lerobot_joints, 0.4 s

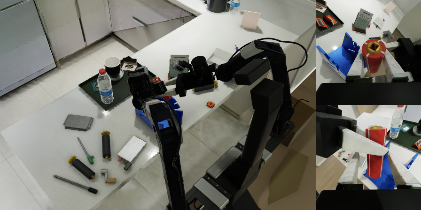R joints 46 112 -64 -27 -3 9, 379 44 262, 68 64 -37, 63 -76 -16, 60. L joints -25 109 -72 -10 -38 -14, 396 50 281, 37 -85 -37, -66 -52 54, 36. Camera -235 649 1148, 48 -45 -75, -69 -73 0
{"right_j1.pos": 46.1, "right_j2.pos": 112.0, "right_j3.pos": -64.4, "right_j4.pos": -27.2, "right_j5.pos": -3.5, "right_j6.pos": 8.6, "right_grip.pos": 60, "left_j1.pos": -25.0, "left_j2.pos": 108.9, "left_j3.pos": -71.8, "left_j4.pos": -9.6, "left_j5.pos": -37.8, "left_j6.pos": -14.2, "left_grip.pos": 36}

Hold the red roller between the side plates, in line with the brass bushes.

{"right_j1.pos": 46.0, "right_j2.pos": 112.2, "right_j3.pos": -64.8, "right_j4.pos": -27.2, "right_j5.pos": -3.4, "right_j6.pos": 8.6, "right_grip.pos": 60, "left_j1.pos": -25.0, "left_j2.pos": 108.9, "left_j3.pos": -71.8, "left_j4.pos": -9.6, "left_j5.pos": -37.8, "left_j6.pos": -14.2, "left_grip.pos": 23}
